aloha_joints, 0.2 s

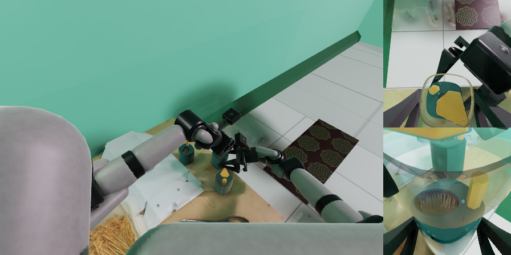R joints -1 24 -15 -77 2 -16 -68, 493 -57 39, 13 92 -36, 99 -14 -1, 62. L joints -19 24 -45 -111 26 58 -3, 494 -56 128, 38 -51 -77, -79 -61 1, 56. Torso joints 240. Base. Camera 65 60 653, 69 0 -72, 0 -100 0
[-0.329, 0.423, -0.791, -1.942, 0.462, 1.007, -0.045, 0.62, -0.024, 0.425, -0.255, -1.347, 0.036, -0.277, -1.181, 0.69, 0.240, 0.000, 0.000, 0.000]

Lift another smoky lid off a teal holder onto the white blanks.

[-0.330, 0.425, -0.788, -1.945, 0.465, 1.008, -0.043, 0.53, -0.024, 0.425, -0.255, -1.347, 0.036, -0.277, -1.181, 0.50, 0.240, 0.000, 0.000, 0.000]
